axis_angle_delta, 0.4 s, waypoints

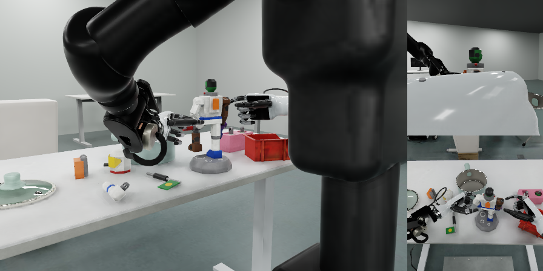R 371 -95 179, 23 91 34, 97 -24 0, 43, tips -68 128 182, -65 183 195, -65 125 142, -84 131 131, -103 137 119. L 396 14 140, -19 -97 17, 98 -19 0, 44, tips 38 106 195, 41 182 210, 45 124 155, 66 127 146, 87 134 139. Camera -271 556 254, 75 -64 -18, -65 -76 0

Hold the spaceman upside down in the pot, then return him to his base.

right rotation: -0.27 -0.30 -0.91 0.1; gripper: 4.9; thumb: 0.0 0.0 0.0; index: 0.0 -0.1 0.0
left position: -0.1 -0.6 0.2; rotation: -0.78 0.60 0.21 0.4; gripper: 0.0; thumb: 0.1 0.9 -0.1; index: 0.1 -1.3 -0.1
